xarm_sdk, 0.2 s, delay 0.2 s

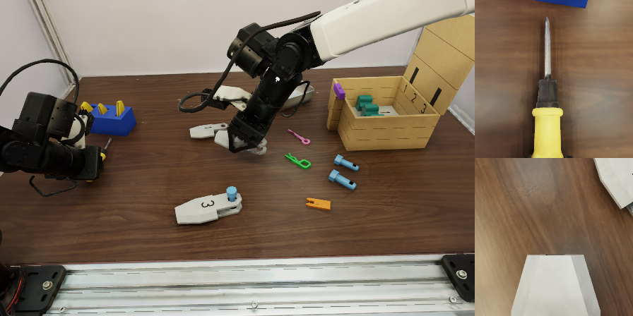R 281 13 67, 18 43 -88, 93 -38 0, 49. L 272 336 14, 66 -3 -75, -4 -100 0, 18. Camera -215 10 454, 75 1 -66, -1 -100 -3
right.set_servo_cartesian([280.7, 13.4, 67.2, 179.8, -28.0, 68.0])
right.set_gripper_position(473)
left.set_servo_cartesian([271.8, 335.8, 13.6, -180.0, -41.6, -2.4])
left.set_gripper_position(172)

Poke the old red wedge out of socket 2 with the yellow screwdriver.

right.set_servo_cartesian([280.8, -19.2, 84.7, 179.8, -24.9, 86.3])
right.set_gripper_position(64)
left.set_servo_cartesian([260.9, 320.4, 45.7, -183.3, -38.8, -4.1])
left.set_gripper_position(0)
